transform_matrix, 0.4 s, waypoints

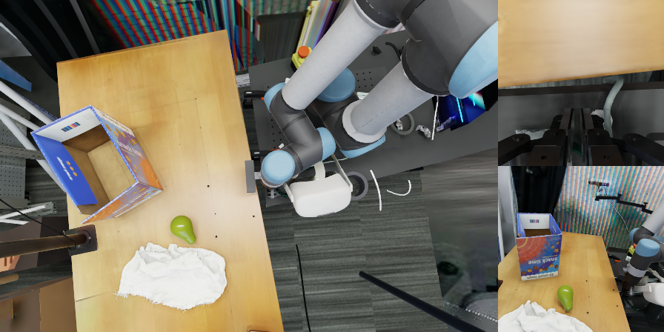R 179 231 -49, 1 0 -100, 0 -100 0, 7. Camera 254 340 899, -1 -17 -98, -100 8 0
matrix: 1.000 -0.004 0.008 0.179 -0.005 -1.000 0.003 0.231 0.008 -0.003 -1.000 -0.049; gripper: 0.007

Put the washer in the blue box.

matrix: 1.000 -0.003 0.006 0.178 -0.003 -1.000 0.006 0.229 0.006 -0.006 -1.000 -0.055
